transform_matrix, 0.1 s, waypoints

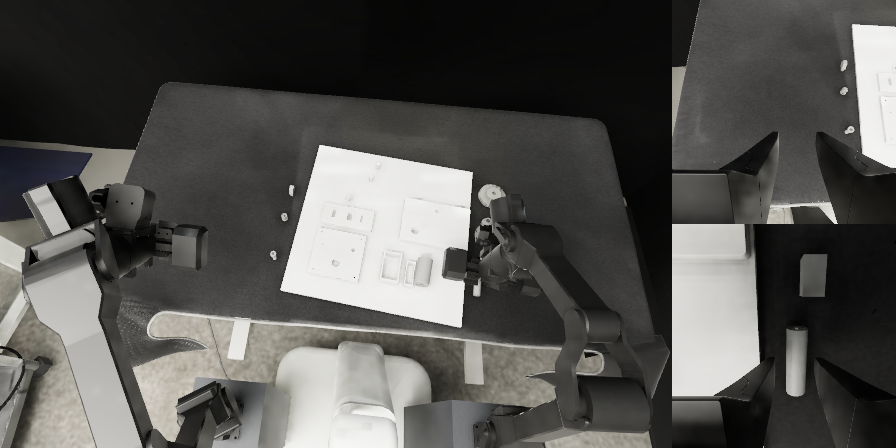R 306 -239 29, 6 -1 -100, -12 -99 0, 26. L 266 337 262, 63 -4 -77, -5 -100 1, 25. Camera 19 55 854, 43 2 -90, 8 -100 2
right matrix: 0.991 -0.122 0.060 0.306 -0.122 -0.992 -0.010 -0.239 0.060 0.002 -0.998 0.029; gripper: 0.026
left matrix: 0.772 -0.052 0.634 0.266 -0.035 -0.999 -0.039 0.337 0.635 0.008 -0.773 0.262; gripper: 0.025

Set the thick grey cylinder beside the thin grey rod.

right matrix: 0.990 -0.130 0.056 0.312 -0.130 -0.991 -0.015 -0.199 0.058 0.007 -0.998 0.060; gripper: 0.048
left matrix: 0.773 -0.049 0.633 0.266 -0.035 -0.999 -0.035 0.336 0.634 0.004 -0.773 0.261
